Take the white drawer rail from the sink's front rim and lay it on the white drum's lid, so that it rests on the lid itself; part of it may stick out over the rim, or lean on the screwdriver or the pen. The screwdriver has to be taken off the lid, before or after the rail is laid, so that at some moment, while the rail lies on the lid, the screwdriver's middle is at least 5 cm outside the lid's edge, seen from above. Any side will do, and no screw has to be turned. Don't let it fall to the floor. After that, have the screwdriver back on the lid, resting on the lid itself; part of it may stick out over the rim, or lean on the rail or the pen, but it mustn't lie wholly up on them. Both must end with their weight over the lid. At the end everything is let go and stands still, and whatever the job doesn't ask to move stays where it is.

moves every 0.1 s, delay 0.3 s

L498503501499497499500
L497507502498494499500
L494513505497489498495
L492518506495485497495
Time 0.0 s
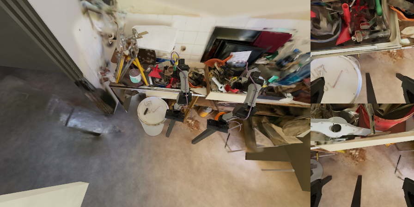C560 R698713417510589545597502476090 L562713453508590544597503477090

L489522509494480496493
L487524510494476495495
L485526511494474495493
L485526511494473495495
L485526511494472495493
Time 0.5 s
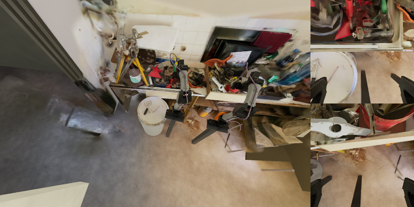C560 R698713417510589545597502476090 L561719454505592539599499490083

L485526511494472495495
L484526510493471495492
L484526510493471495495
L484527509493471495493
L484528508493472495495
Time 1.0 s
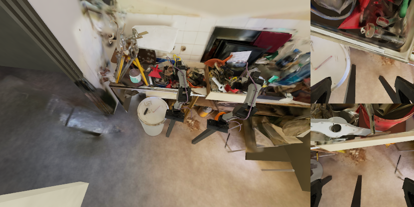C560 R698713417510589545597502476090 L556729458500595531598493521072

L484528507493472495492
L485527507492472495495
L485528507492472495493
L486528507492472495495
L485527507492472496493
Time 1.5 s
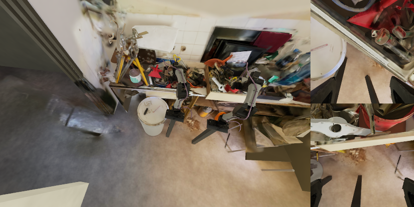C560 R698713417510589545597502476090 L551740462498598522585490552061

L486526506492472496495
L486526507492472496492
L485525508493472496495
L485524509493472495493
L487525509493472495495
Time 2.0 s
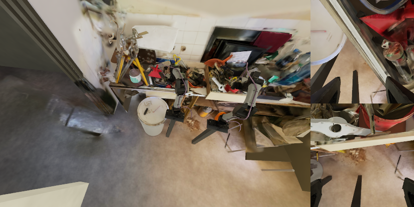C560 R698713417510589545597502476090 L546750465499599511566493575052

L489525508493472495492
L492525506493472495495
L494524504494477495495
L495521503496483496500
L496518502497488497500
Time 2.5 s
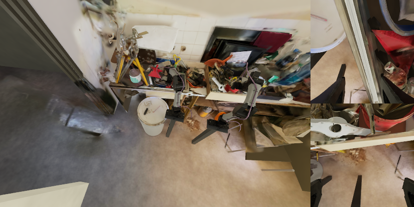C560 R698713417510589545597502476090 L540763469502600501535499594040

L497514500497492498500
L498514497496494499500
L499514495496496499500
L500514493496497499500
L500515492495498499500
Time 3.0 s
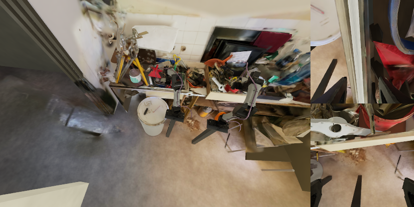C560 R698713417510589545597502476090 L538770471505600500519499598037

L500515491495498499500
L500516491495498499500
L500513490495498499500
L500509491495498499500
L500507491495499499500
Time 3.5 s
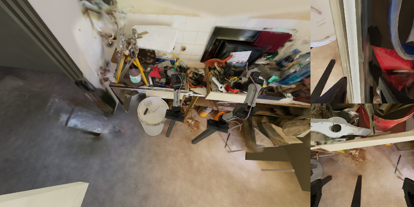C560 R698713417510589545597502476090 L538774473505600500517499599037

L500506490495499499500
L500506490495499499500
L500506490495499499500
L500506490495499499500
L501504491496499499500
L501502493497499499500
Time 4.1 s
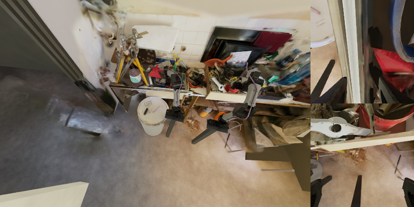C560 R698713417510589545597502476090 L538775473505600500516499599037

L501500496
hold
hold
hold
hold
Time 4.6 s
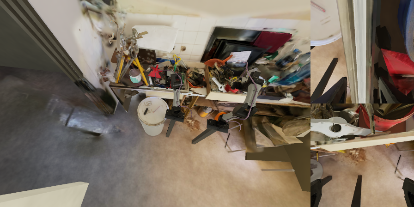C560 R698713417510589545597502476090 L538777470506600496515503599037

hold
L500502501
L500505500
L499507499
L499509500
L499510502
L499509504
L499510504
L499510504
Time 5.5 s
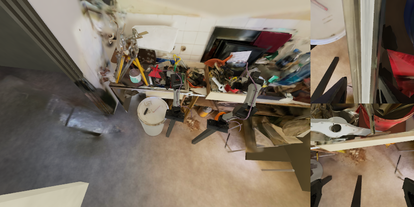C560 R698713417510589545597502476090 L538778469506600495515504599037

L499508504
L499508504
L499508504
L499509504
L499510503
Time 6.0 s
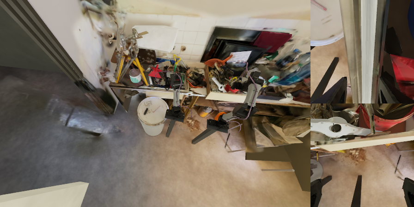C560 R698713417510589545597502476090 L538781468506600495515504599037

L499509504
L500500500500500500500
hold
L500499500
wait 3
L500499500500500500464
L500499500500500500464
L500499500500500500484
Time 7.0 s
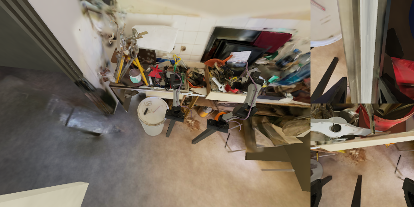C560 R698713417510589545597502476090 L538783469507600495515504599036

L500499500500500500487
L500499500500500500487
L500499500500500500487
L500489501
L500479501
L494466496501498500490
L488456493502496501490
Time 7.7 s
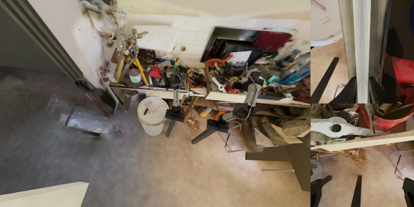C560 R698713417510589545597502476090 L538783468507600494515504599014

L478461484503490501490
L471467477504486502490
L470478475503485502490
L471488470502484502490
L471493470501485502490
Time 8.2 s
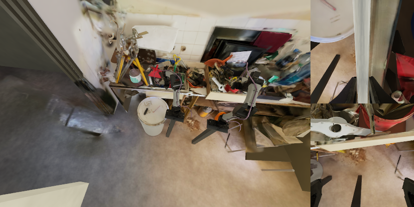C560 R698713417510589545597502476090 L534774465508599493508506599014

L469494470502484503490
L477492483504489503490
L476492484504489504490
L473492483504489505490
L468493477504486505490
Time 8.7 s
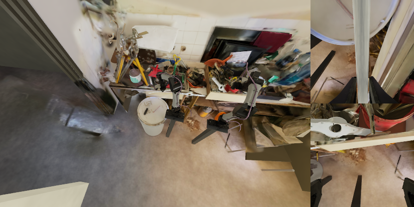C560 R698713417510589545597502476090 L522772451510599494485508599014

L474493483504489505490
L473493483504489505490
L472494482503489505490
L468495477503487505490
L473495482503490505490
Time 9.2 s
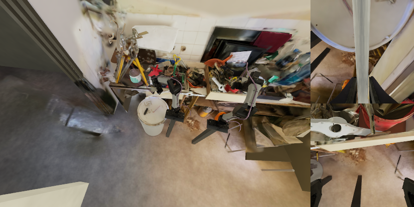C560 R698713417510589545597502476090 L513771443510599496469507595014

L474498482503489506490
L472501481503488506490
L471502480503487506490
L468508478503482506490
L469514480502481506490
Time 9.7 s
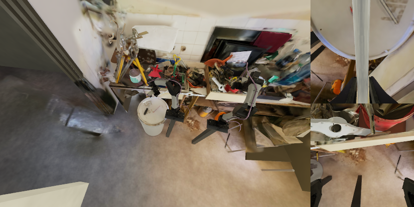C560 R698713417510589545597502476090 L503772433509600497452507588014

L476514486502485505490
L477522489501483505490
L478530490501481505490
L482526493500484505490
L484531494500483505490
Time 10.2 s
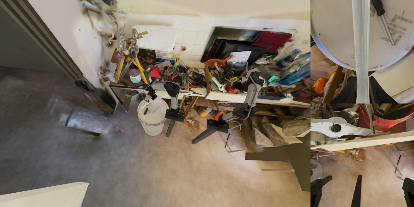C560 R698713417510589545597502476090 L493776424507600501433504574014

L484534498501482506490
L486532499501483506490
L488537500501482506490
L488538502501482507490
L488542503501482507490
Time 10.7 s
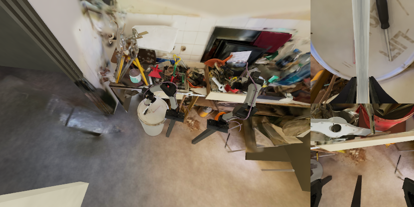C560 R698713417510589545597502476090 L490789420507600501419505558014

L489545503501481506490
L488545504501481507490
L487545505502481507490
L487530505502486507490
L488529505502490507490
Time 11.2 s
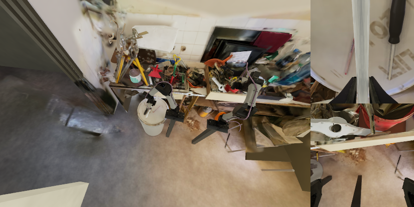C560 R698713417510589545597502476090 L491805419506600501408505539014

L488528505501493507490
L491531504501495506490
L494525502500496504490
L492519502501498505490
L491515503501499505490
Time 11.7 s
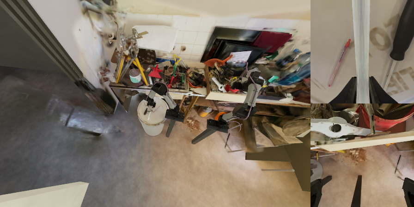C560 R698713417510589545597502476090 L489818420503600502403502525014

L492515502500500504490
L494514502500500504490
L493510503500500504490
L491508504500500504490
L491508503500500504490
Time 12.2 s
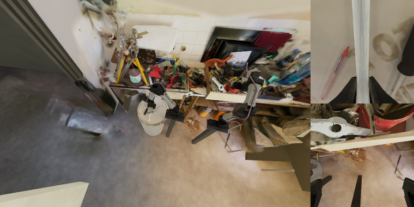C560 R698713417510589545597502476090 L490827419503600502402502522014

L492510502500501504490
L493510502500501503490
L493507502500501503490
L493504503500501503490
L493501503500501504490
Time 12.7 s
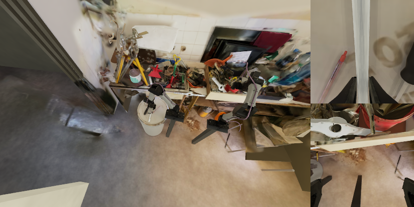C560 R698713417510589545597502476090 L490831419502600502402501521014

L493501503500501504490
L494501502500501503490
L495501501
L496501501
L497501501
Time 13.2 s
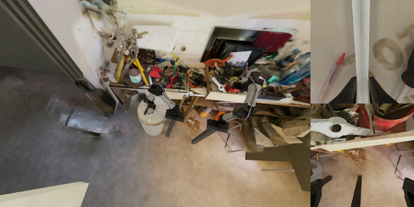C560 R698713417510589545597502476090 L489832419501600502402501521014

L498500501
hold
hold
hold
hold
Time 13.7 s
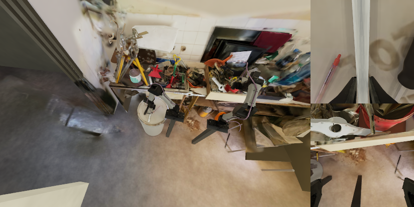C560 R698713417510589545597502476090 L488832419499600502402499521014

L500503500
L500506500
L500507500
L501508500
L501508500
L500507501
L500507501
L500507501
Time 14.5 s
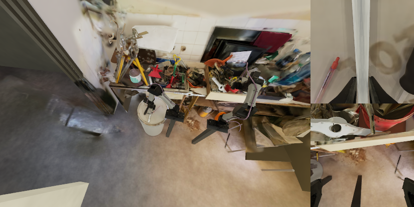C560 R698713417510589545597502476090 L488835419499600502402499521014

L500507501
L500507500
L500507500
L500508501
L501509500
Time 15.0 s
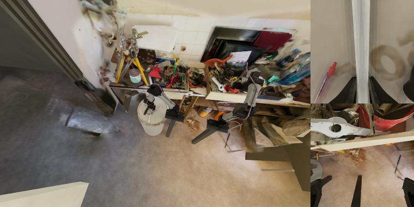C560 R698713417510589545597502476090 L488837419499600502402499521014

L501509499
L500500500
hold
L500499500
hold
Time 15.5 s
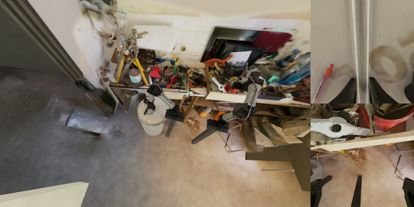C560 R698713417510589545597502476090 L488838420500600503402499522014

hold
L500498500
L500497500500500500519
L500497500500500500519
L500495500500500500516
L501494500
L501484500
L501474500
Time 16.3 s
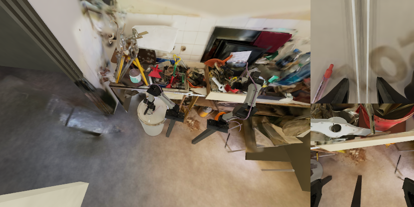C560 R698713417510589545597502476090 L488838420499600502402499522031

L493459498500501500500
L485449496500503500500
L478457491500506500517
L476471488499508499517
L479484486499508498510
L486489487498508497500
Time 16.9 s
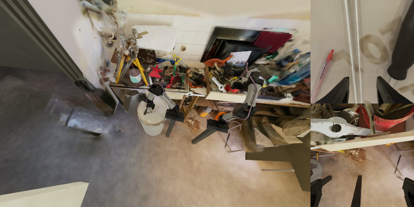C560 R698713417510589545597502476090 L486830421498600503403498523031

L492492490499507497500
L494494492499506497507
L495496493499505497507
L494497494499505497500
L494498494500504498500
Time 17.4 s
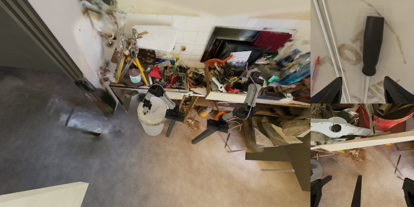C560 R698713417510589545597502476090 L475822418497600503405496530049

L496500492499504497500
L497502491499503497500
L498502493499502497500
L500502495500502497500
L502502495
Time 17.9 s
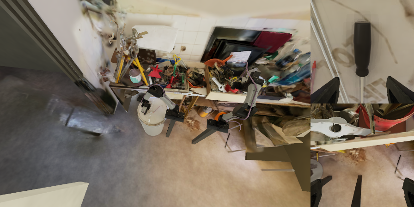C560 R698713417510589545597502476090 L471820417497600503406496535054

L503503496
L504503496
L503502497
L503502497
L502501499
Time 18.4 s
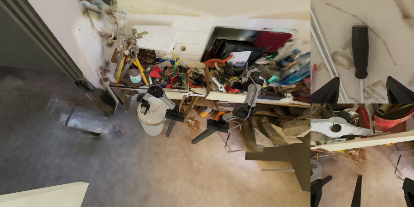C560 R698713417510589545597502476090 L470820416497600502407497537054

hold
hold
hold
hold
hold
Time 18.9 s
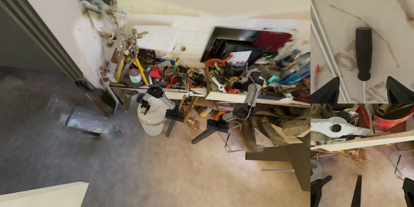C560 R698713417510589545597502476090 L471821415500600502407499537054

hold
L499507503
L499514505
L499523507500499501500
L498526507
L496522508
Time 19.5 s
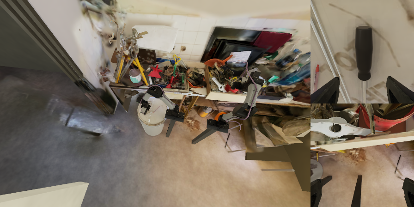C560 R698713417510589545597502476090 L471822415500600502407499537054

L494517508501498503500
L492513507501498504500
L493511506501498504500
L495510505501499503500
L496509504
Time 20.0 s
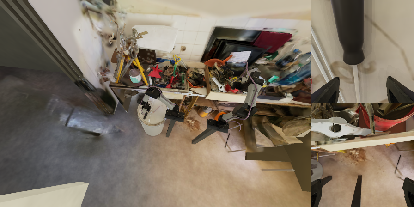C560 R698713417510589545597502476090 L472831416502600502407501537054

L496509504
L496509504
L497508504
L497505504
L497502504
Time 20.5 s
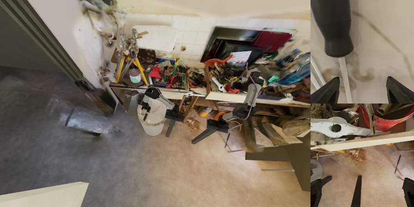C560 R698713417510589545597502476090 L472835416501600502407500537054

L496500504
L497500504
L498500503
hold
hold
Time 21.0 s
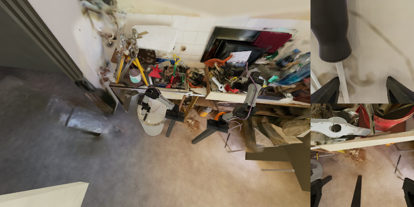C560 R698713417510589545597502476090 L471837417500600502407499537054

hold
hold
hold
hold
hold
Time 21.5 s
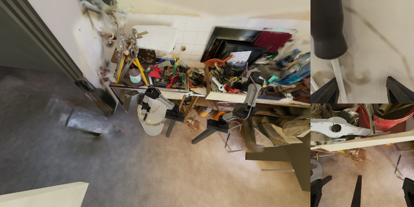C560 R698713417510589545597502476090 L471837417499600503407498536054

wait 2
L501492499
L502485498
L503471495
L501458493
L494454482
L490461473500499503500
L493473467
L498484466
L498487473
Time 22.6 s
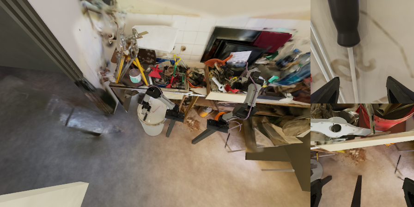C560 R698713417510589545597502476090 L472828415499600503407498536054

L496487479
L493485483501503502500
L493485487501502502500
L493486489
L494487491
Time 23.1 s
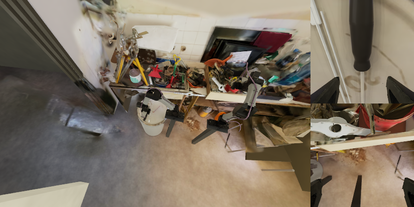C560 R698713417510589545597502476090 L472826403501600502406500533054

L495487491
L495487491
L494486490
L494486492
L495487495
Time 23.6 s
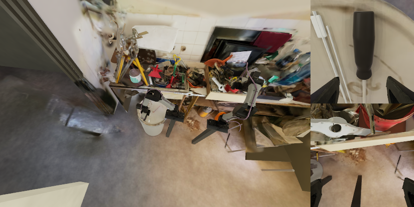C560 R698713417510589545597502476090 L471826399501600502406500533054

L496487499
L496488500
L496488500
L495487500
L496489500
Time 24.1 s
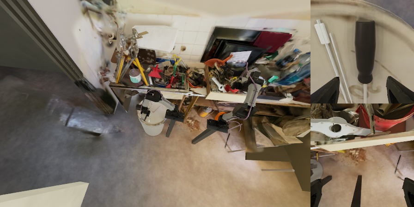C560 R698713417510589545597502476090 L471825397501600502406500533054

L497493500
hold
L502501500
L502502500
hold
